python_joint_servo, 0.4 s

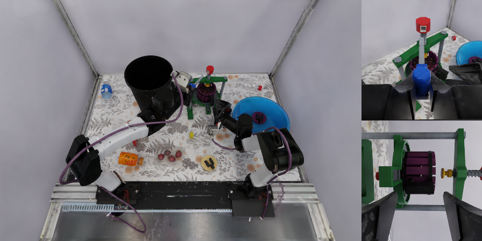R joints 12 92 22 69 -36 -90, 377 -152 177, 67 74 -3, 3 1 100, 72. L joints -47 86 67 18 -11 0, 360 -31 331, 81 -58 -1, -58 -81 -1, 16. Camera -177 8 961, 51 1 -86, 1 -100 -1
right.servo_j([0.208, 1.608, 0.380, 1.198, -0.623, -1.566])
right.gripper.move(0.072)
left.servo_j([-0.829, 1.503, 1.168, 0.312, -0.198, -0.002])
left.gripper.move(0.016)

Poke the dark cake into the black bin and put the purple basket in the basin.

right.servo_j([0.230, 1.636, 0.408, 1.200, -0.600, -1.572])
left.gripper.move(0.000)
